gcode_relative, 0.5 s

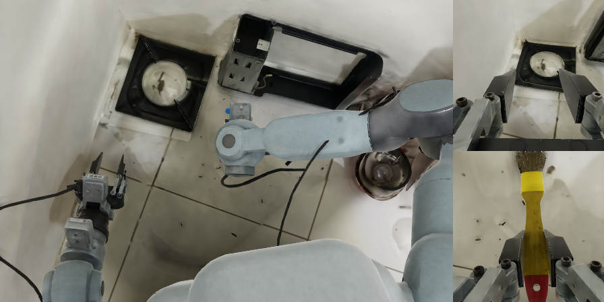R 343 -25 100, 8 -3 -100, -19 -98 1, 18. L 348 239 292, 84 -22 -50, -25 -97 0, 42. Camera 106 40 1459, 19 -3 -98, -15 -99 0

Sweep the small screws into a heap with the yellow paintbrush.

T1 G91 G1 X-36.5 Y0.0 Z-0.1 A0.2 B-0.1 C6.6 S0.0
T2 G91 G1 X0.0 Y0.0 Z0.0 A0.0 B0.0 C0.0 S42.4
